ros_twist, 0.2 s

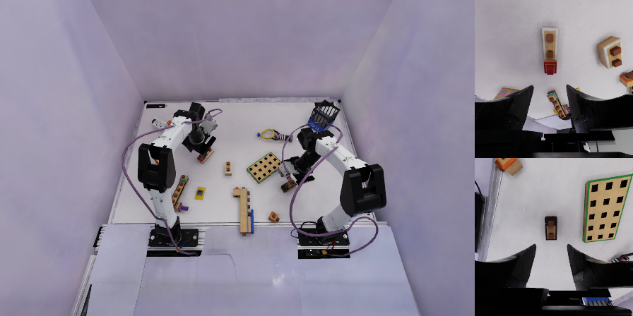R 233 -210 87, -21 39 -90, 87 49 0, 70. L 367 227 90, 14 -8 -99, -55 -84 -1, 70. Camera -178 27 953, 51 1 -86, 0 -100 -2

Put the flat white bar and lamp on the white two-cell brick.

right_twist: {linear: {x: 0.000, y: 0.000, z: 0.000}, angular: {x: 0.00, y: 0.00, z: 0.00}}
right_gripper: {position: 0.070}
left_twist: {linear: {x: 0.000, y: -0.001, z: -0.002}, angular: {x: 0.00, y: 0.00, z: 0.00}}
left_gripper: {position: 0.071}
